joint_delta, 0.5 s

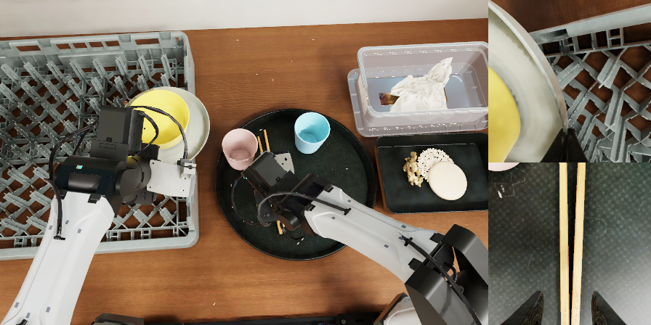R joints 42 94 54 -34 11 33, 267 -49 54, 34 6 -94, 13 -99 -1, 32. L joints -11 77 64 -53 0 90, 304 192 170, 40 -8 -91, -90 18 -40, 2. Camera 28 28 885, 37 -1 -93, -5 -100 0

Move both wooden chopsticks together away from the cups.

R500541490536506504501 L500500500500500500498
